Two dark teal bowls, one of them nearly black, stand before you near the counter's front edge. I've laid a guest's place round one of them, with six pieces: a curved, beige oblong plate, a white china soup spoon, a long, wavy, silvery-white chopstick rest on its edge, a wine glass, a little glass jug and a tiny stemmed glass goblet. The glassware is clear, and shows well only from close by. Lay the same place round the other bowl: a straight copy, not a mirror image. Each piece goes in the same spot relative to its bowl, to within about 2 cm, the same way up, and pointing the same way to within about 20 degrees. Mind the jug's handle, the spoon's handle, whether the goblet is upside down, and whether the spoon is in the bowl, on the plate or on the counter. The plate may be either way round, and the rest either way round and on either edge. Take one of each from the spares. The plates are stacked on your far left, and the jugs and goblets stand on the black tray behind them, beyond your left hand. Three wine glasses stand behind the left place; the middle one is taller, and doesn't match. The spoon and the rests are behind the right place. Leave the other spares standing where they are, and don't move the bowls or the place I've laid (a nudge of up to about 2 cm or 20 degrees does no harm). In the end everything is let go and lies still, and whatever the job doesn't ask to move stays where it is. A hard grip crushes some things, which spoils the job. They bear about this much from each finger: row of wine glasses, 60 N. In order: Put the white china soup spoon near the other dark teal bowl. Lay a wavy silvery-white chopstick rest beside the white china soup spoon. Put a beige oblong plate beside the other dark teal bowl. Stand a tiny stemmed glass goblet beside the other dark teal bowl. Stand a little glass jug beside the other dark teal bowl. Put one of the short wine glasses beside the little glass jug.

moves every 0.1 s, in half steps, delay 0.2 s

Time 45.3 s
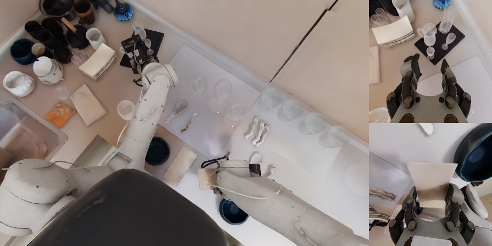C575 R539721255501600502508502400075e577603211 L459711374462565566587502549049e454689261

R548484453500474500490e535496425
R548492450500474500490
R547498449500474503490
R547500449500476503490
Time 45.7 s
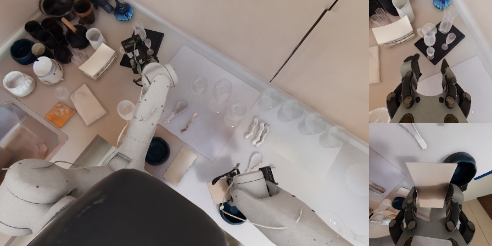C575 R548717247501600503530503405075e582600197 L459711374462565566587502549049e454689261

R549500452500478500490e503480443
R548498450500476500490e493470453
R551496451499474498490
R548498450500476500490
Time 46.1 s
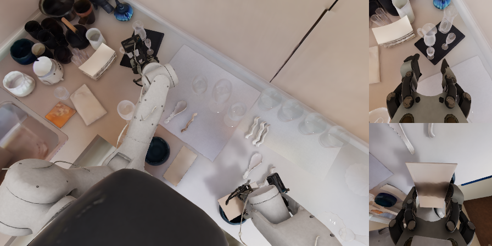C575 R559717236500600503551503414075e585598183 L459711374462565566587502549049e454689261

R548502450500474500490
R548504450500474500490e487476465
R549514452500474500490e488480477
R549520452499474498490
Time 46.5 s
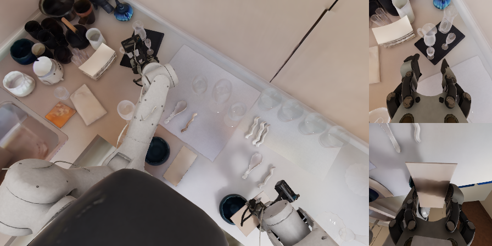C575 R566718228499600503565503424075e584595176 L459711374462565566587502549049e454689261

R544534456497474500490
R538544460497472500490
R527554468497482500490
R515552477497490500490
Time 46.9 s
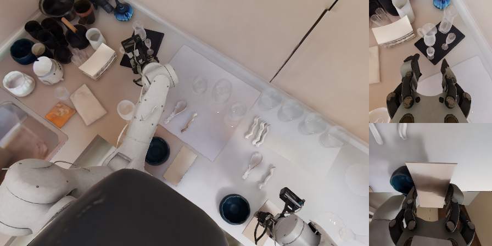C575 R575724220498600504579503439075e584594175 L459711374462565566587502549049e454689261

R508540484
R502532489e514528502
R501530494e513530501
R499528498
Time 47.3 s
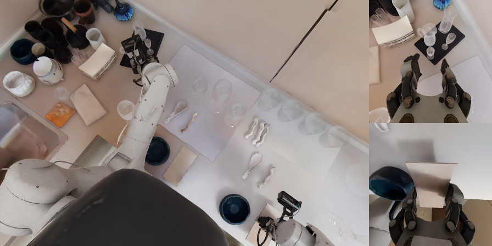C575 R577732217499600502582502443075e586599178 L459711374462565566587502549049e454689261

R500522497
R500518497
R502516499
R500516500
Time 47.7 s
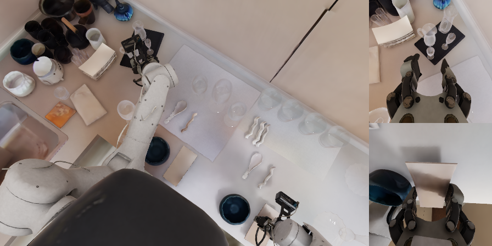C575 R577736217498600502582503443075e588603178 L459711374462565566587502549049e454689261

R500516500
R500516497
R500510497
R500504497
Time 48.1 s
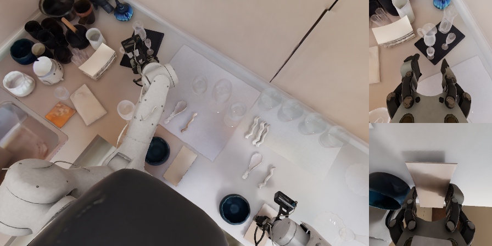C575 R577739217499600502582503443075e588605180 L459711374462565566587502549049e454689261

hold
hold
R502500499500500500516 L494512509
R502500499500500500516 L489526518
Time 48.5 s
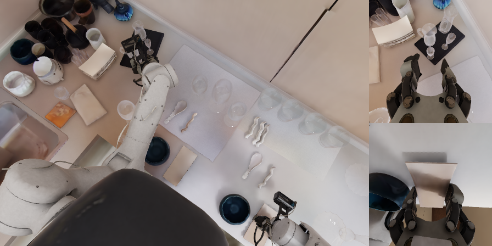C575 R577739217498600502582503443075e589606180 L459711374462565566587502549049e453690261

R502482499500500500513 L478540528
R500462500 L474548536
R500442503 L473546534
R501430502 L477540529e502494516
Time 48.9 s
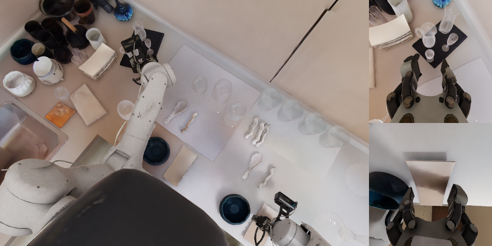C575 R577736216498600502582503443089e587603178 L457718379462565566587501549049e451690263

R504450502 L486524518e512492506
R504448502 L494516509
R500436500 L496512508
R502434503e473462460 L494512509
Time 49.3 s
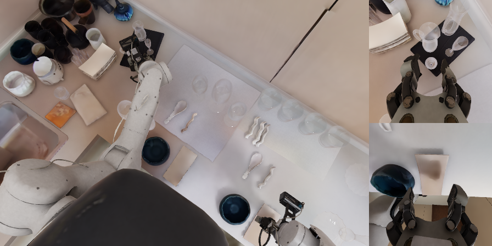C575 R577725216498600502582503443089e584595173 L454724383462565566587502549049e451689266

R505462504e487482472 L495506506500500500465
R501488502 L497502502500500500465e509496499
L498498501500500500476e509496499
L502500499499500498491
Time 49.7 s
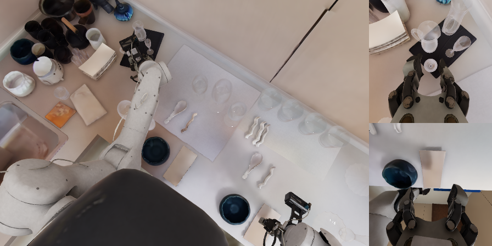C575 R577717217499600503582503443089e580590168 L453725384462565566587502549024e451689267

L500500500500500500491
L500500500500500500491
L500488500
L500476500
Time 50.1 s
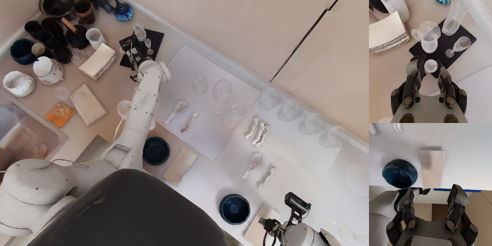C575 R577717217498600502582503443089e580590168 L453725384462565566587502549024e452688267

L500464503
L501462502
L501466502
L502478503
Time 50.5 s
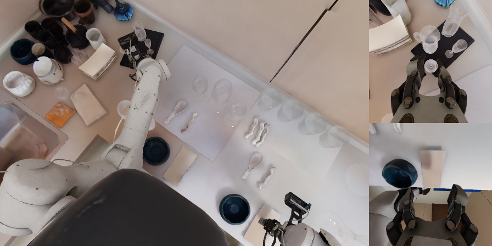C575 R577717216498600502582503443089e580590168 L453720384462565565587502549024e452688267

L502482503
L503482500
L501480502
L503482500
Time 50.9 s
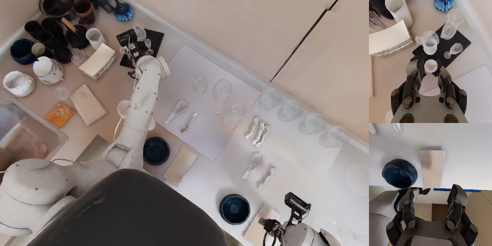C575 R577717216498600502582503443089e580590168 L452717384462565566587502549024e453688267

L503482500
L503480500
L501486502
L502492503
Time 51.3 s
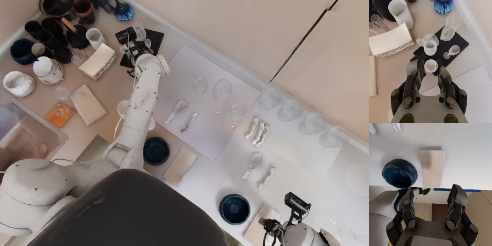C575 R577717216498600502582503443089e580590168 L453714384462565565587502549024e453688267

L503496500
hold
hold
hold
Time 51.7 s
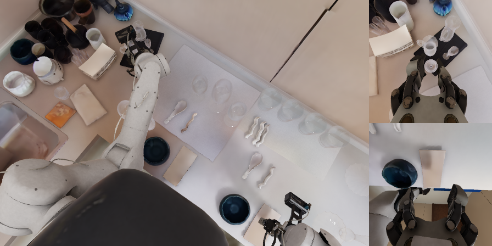C575 R577717216498600502582503443089e580590168 L453713384462565566587502549024e453688267

L510486497503506493490
L519476496504512485490
L529464492508516477490
L533456488509520471490
R491494514504498505500 L533452488510522470490e468520483
R481488528506498508500 L531452488510520470490e459520491
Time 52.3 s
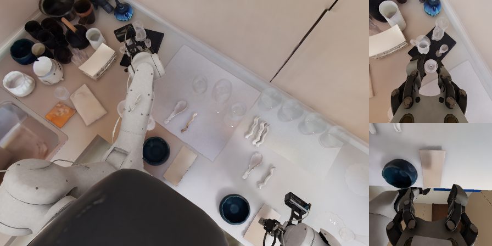C575 R577717216498600502582503443089e580590168 L460706383481566572592486537024e452689264

R471480548511498512500 L531454488510522473490
R463476559514496512500 L532454487510522473490
R460476561514496512500 L528460487512520472490
R459476559511496512500 L529464486510520470490e469514488
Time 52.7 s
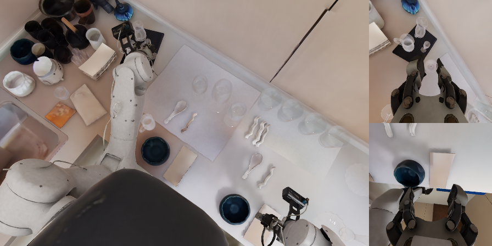C575 R571713226490599510583513445089e581591168 L469695380511561578591461517024e446692261

R461476558516496508500 L531470482506522471490e465512496
R460474561520496508500e511520487 L533470484504524475490
R456474559520498508500e512522486 L542476477498524477490
R457474561520498508500 L547480473494526477490
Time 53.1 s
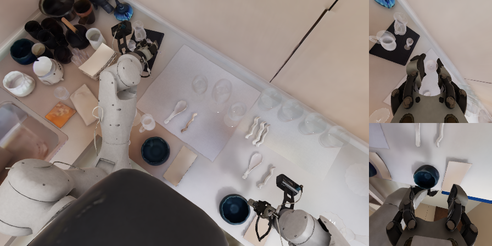C575 R564708236485597519583523449089e582592168 L477689377534554577583445502024e443694260

R458476558519496506500 L554486468492528476490e484502509
R458476558518496504500 L551492465491528477490e477504506
R455476557516498505500 L547504459489528481490
R457476556516498505500 L546504457489526481490
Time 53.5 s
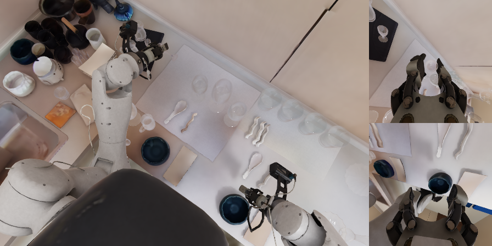C575 R556703248481593532583533454089e584595168 L488686370558550565572431489024e442694260

R458476555521496505500e513522508 L538506457481524484490
R457474556526496506500e515528504 L534506458475526489490e469500532
R455474557534496505491 L532498462473526490490e457498543
R455474557537496503491 L531500460475526493490
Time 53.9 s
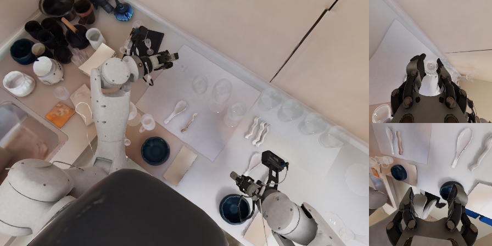C575 R548697260478586546582542461089e585598170 L497686360575549545560421487024e440694263

R456476554535496504487 L534500455476526490490
R456476554535496504492 L535498453475526489490e472494530
R457476553537496503489e517540520 L529500454473524490490e455494537
R455478550537496503493e516544525 L524504455474526494490
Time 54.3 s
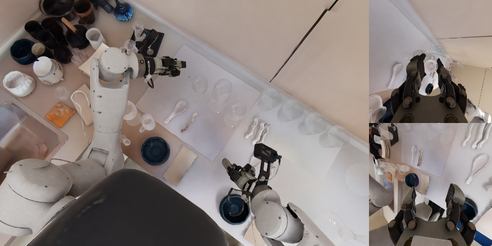C575 R541691273476570567582551476075e588604172 L505685350585549520551414491024e434693270

R457480546537498507489 L525504452473526493490
R458482545536496506492 L524500455473524493490
R458486545534494505494 L522500449470522500490e454482538
R460484547531496505500 L520498446470520502490e458480538
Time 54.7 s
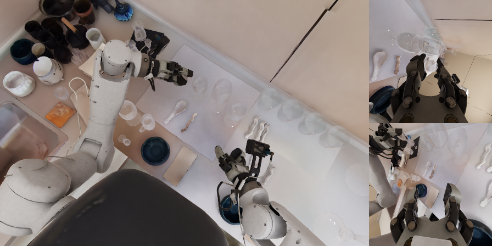C575 R533685283473548584582557493062e590611178 L510685340589545495545411500024e427691277

R473494527517498503500 L511502467482512503490
R473494524517496503500 L506502474484510502490
R475488530522496504500 L507496468480512502490
R474492529521496505500e501540532 L506498471481512501490e479484522
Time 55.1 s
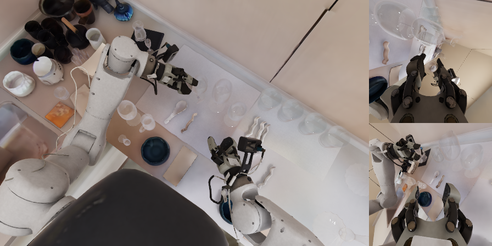C575 R528682290471532590580559505061e591616186 L513684331588543478546412510024e421688282

R480496517512498503500e501532519 L503500483488506501490
R486498515511498505500 L502502486490504503490
R486494515512498503500 L503498483488506501490
R488496514511498502500 L504498485488506501490e477484519
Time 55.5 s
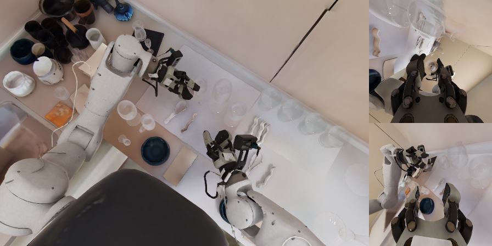C575 R524680295469520593579560514061e591621191 L514684326586541468547414517024e418686285

R487496512511498502500 L502498489491506501490e474482522
R487496512510498503500 L499502488492506503490
R487498512510498503500 L502500489491504501490
R488496511510498503500 L502500489491504501490
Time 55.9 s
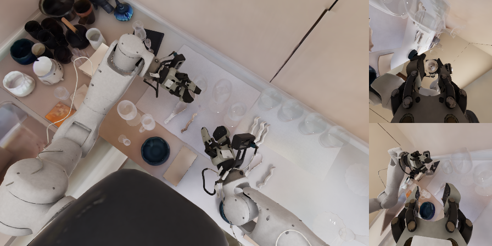C575 R522679297468512594578559519061e590624195 L515683323584539462548415521024e415684288

R490500507 L501498492e479484515
R494500505 Le478486514
R497498502 L497504502
hold
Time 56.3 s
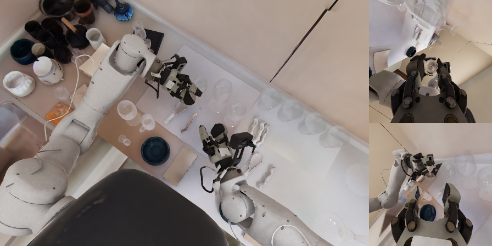C575 R521678299467508594578559522061e590626197 L515683321583537459549416523024e414683289

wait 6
R495502511
R489502523
R483502532
R485502533
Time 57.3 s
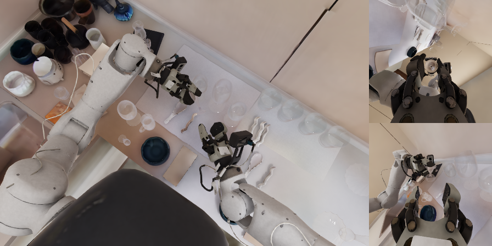C575 R520678301467508594577560522061e589627199 L515683321583538459549416523024e413682290

R487502529
R489502523
R491502519
R492502516
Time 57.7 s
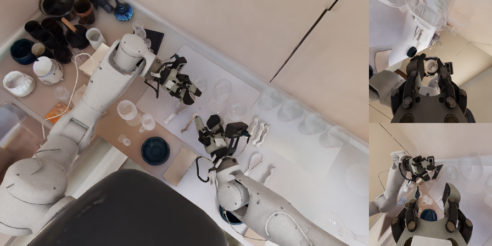C575 R518678307467507594577560522061e587627204 L515683321583538459549416523024e413682290

R493502515
R495502511
R495502511
R495502514e498512504
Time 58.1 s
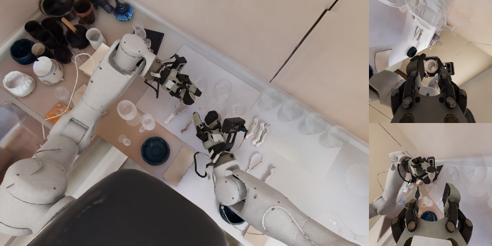C575 R516678310467507594577560522061e586628207 L515683321583538459549416523024e413682290

R495502511e498512504
R499502506502500499460
R500502500502500499460
R502502499500500500465
